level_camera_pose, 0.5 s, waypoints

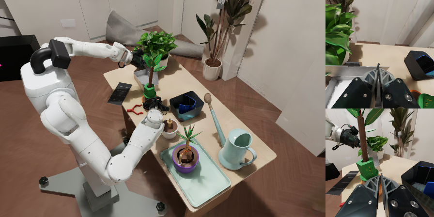R -31 917 899, 3 27 96, 98 18 -8, 0. L -80 896 1182, 79 59 18, 36 -21 -91, 0. Camera 1082, 0 74 67, 100 0 0
R492729475503527596598518492000 L480724546579559518536479409000

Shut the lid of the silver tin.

R494729473505527596599509492000 L483725549575561525536494407000
